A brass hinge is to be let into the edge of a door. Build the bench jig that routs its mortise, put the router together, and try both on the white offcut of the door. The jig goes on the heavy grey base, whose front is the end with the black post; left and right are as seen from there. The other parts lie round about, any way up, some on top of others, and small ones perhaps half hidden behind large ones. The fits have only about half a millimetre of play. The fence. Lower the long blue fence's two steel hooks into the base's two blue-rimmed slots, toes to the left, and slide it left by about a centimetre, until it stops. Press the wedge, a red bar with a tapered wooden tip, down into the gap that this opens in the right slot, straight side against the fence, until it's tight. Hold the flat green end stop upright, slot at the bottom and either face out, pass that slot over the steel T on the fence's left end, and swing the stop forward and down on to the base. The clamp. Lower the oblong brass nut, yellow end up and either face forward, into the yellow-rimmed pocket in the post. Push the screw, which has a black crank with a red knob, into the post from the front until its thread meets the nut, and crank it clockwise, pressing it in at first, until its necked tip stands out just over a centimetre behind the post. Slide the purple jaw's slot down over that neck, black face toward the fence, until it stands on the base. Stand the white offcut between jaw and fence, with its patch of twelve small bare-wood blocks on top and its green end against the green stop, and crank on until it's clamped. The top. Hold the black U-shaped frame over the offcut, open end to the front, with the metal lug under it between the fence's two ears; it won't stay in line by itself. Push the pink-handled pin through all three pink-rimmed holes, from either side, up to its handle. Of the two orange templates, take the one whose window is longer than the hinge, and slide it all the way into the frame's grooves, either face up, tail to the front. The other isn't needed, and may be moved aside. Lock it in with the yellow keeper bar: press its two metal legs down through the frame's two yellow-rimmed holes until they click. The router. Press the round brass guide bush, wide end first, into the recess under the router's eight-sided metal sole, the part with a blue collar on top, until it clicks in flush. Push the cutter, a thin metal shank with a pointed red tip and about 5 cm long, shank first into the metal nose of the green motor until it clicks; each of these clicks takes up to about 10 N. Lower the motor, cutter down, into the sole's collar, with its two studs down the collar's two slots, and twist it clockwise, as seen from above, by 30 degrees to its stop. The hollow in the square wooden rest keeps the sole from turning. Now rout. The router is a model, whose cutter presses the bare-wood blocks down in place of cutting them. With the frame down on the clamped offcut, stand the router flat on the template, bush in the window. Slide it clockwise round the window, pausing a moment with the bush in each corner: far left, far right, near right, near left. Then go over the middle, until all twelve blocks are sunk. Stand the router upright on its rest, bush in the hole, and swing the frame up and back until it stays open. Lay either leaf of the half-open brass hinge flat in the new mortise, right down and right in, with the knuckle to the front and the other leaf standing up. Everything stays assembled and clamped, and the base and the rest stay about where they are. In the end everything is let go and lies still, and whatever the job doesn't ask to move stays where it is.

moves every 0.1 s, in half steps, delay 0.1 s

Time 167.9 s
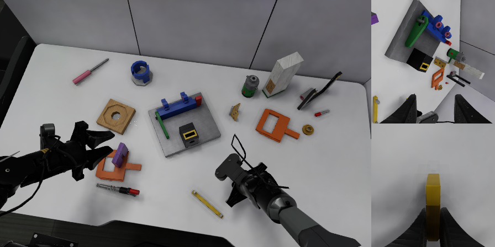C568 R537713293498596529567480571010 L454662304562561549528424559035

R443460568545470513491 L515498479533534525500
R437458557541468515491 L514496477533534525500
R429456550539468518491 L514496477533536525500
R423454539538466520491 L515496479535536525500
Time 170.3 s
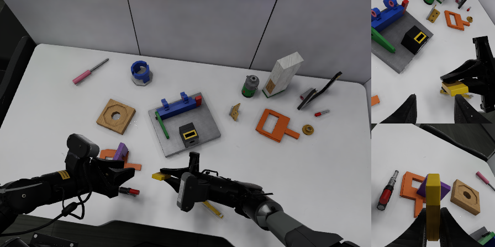C568 R482681290411533532515455588010 L464665289568562538571456444035

R470466440501470518491 L506492487524522510500
R481476461500480512491 L508492485526526512500
R490486479501490506491 L507494483531528513500
R494490489501494504491 L509494480535534514500
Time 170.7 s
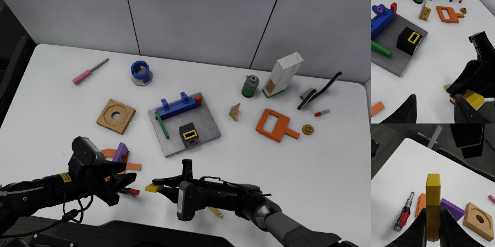C568 R478678283406527521507456590010 L465665287569563536565468431035

R495490493 L509494478537536514500
R495490493 L509494478537536514500
R495490493 L509494478537536514500
R497492494 L509494478537534514500
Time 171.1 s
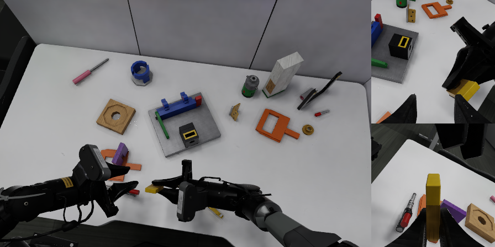C568 R478677282406526520507457590010 L467665284571562533551487415035

R498492498 L509494478537534514500
R498494500 L509494478539534514500
R500496500 L507494481538534512500
L507492481538536512500
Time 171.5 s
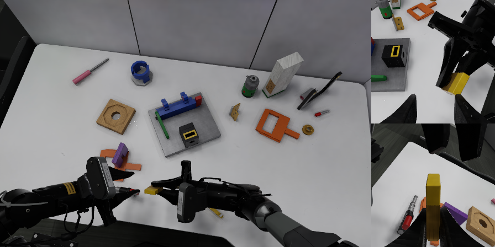C568 R478677281405525518506457590010 L468665281572562531534508406035

L507492481537536512500
L506492485526524508500
L506492485523522506500
L505492483525524506500
